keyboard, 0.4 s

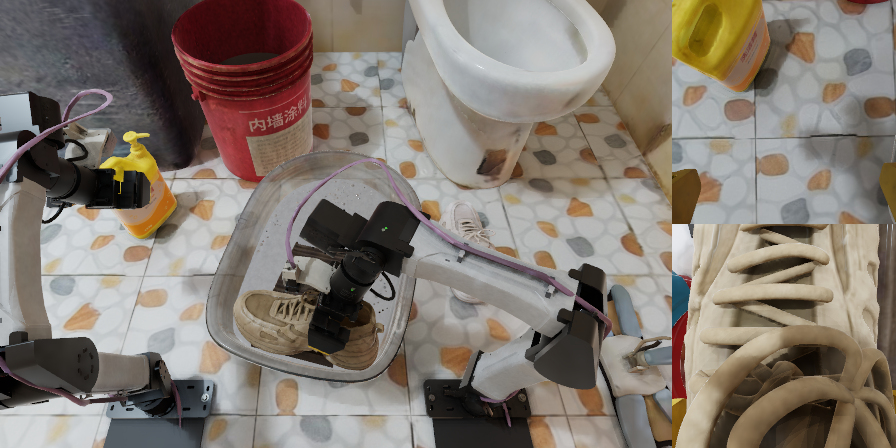R -22 648 249, -39 90 -20, 19 29 94, 94. L -395 550 437, -1 87 48, 100 0 1, 94. Camera 856, 0 83 56, 100 1 0

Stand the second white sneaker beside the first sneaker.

-
